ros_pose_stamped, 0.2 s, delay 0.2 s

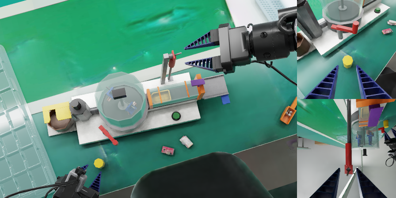R 408 -167 250, 24 86 -45, -96 27 0, 38. L 219 162 64, 56 -55 -62, -70 -71 0, 41. Camera 138 21 1119, 22 -7 -97, -29 -96 0
right_pose: {position: {x: 0.4077, y: -0.1666, z: 0.2504}, orientation: {x: -0.516, y: 0.677, z: 0.318, w: 0.417}}
right_gripper: {position: 0.0378}
left_pose: {position: {x: 0.2185, y: 0.1620, z: 0.0644}, orientation: {x: 0.832, y: -0.341, z: 0.404, w: 0.167}}
left_gripper: {position: 0.0413}

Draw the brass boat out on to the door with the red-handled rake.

right_pose: {position: {x: 0.4124, y: -0.1485, z: 0.2403}, orientation: {x: -0.516, y: 0.677, z: 0.318, w: 0.417}}
right_gripper: {position: 0.0377}
left_pose: {position: {x: 0.2285, y: 0.1531, z: 0.0457}, orientation: {x: 0.832, y: -0.340, z: 0.404, w: 0.167}}
left_gripper: {position: 0.0422}
